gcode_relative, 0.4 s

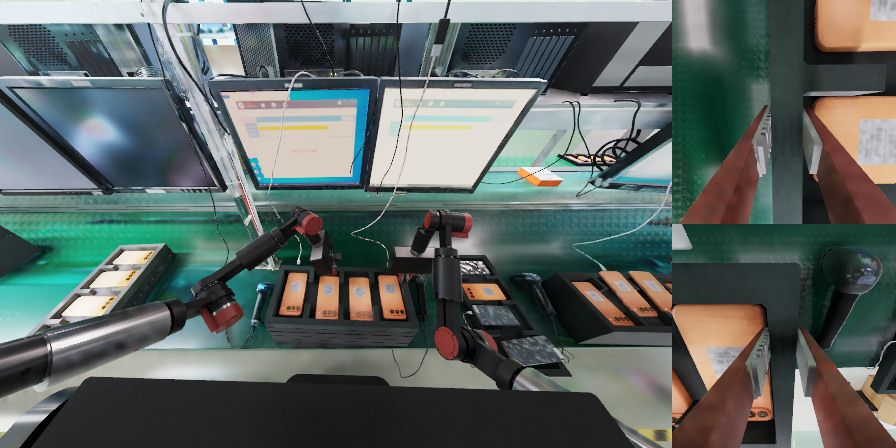R 487 -241 167, 1 0 -100, -1 -100 0, 19. L 527 18 158, -1 -34 -94, -100 1 1, 19. Base. Head 0 41. Camera 108 -3 789, 73 2 -68, 3 -100 -1

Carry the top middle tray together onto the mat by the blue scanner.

T1 G91 G1 X-6.5 Y6.3 Z15.4 A0.1 B0.7 C0.0 S0.0
T2 G91 G1 X-6.1 Y6.2 Z14.5 A0.0 B0.0 C-0.2 S0.0
